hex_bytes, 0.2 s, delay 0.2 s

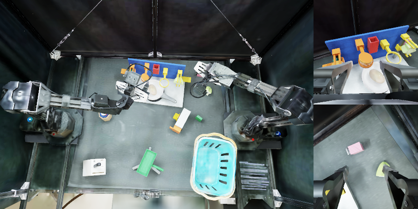R 265 920 450, 10 94 33, 83 10 -55, 60. L -69 854 386, 37 49 78, 90 0 -43, 55. Camera 1043, 1 95 30, 100 -1 0

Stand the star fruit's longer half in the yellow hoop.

7D388E8DF79580380E0007F180881580E7FF7EB199
